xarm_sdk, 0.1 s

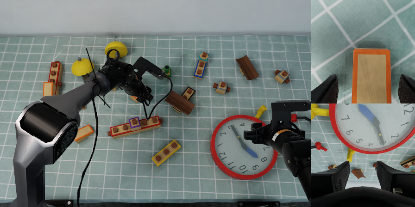R 234 -297 138, 52 -2 -85, -1 100 -4, 47. L 400 60 20, 21 -16 -96, -61 -79 0, 54. Camera -7 -3 852, 40 0 -92, 1 -100 0
right.set_servo_cartesian([233.8, -296.7, 138.3, -177.5, 31.4, -177.8])
right.set_gripper_position(400)
left.set_servo_cartesian([400.2, 59.6, 20.4, 179.7, -15.3, -37.4])
left.set_gripper_position(465)

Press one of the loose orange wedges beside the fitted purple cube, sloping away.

right.set_servo_cartesian([236.3, -298.8, 145.2, -176.8, 32.9, -177.5])
right.set_gripper_position(410)
left.set_servo_cartesian([398.2, 59.8, 19.7, 179.7, -15.2, -37.7])
left.set_gripper_position(472)
